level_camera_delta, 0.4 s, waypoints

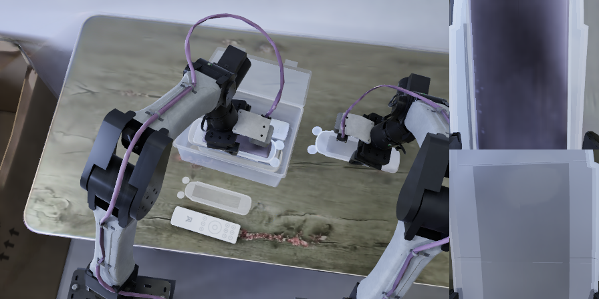R 308 935 362, -29 95 9, 30 0 95, 60. L 27 882 363, 28 95 -9, -28 -1 -96, 57. Camera 949, 0 93 36, 100 0 0

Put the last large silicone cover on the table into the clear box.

R498476498499499500484 L498445502499500500503
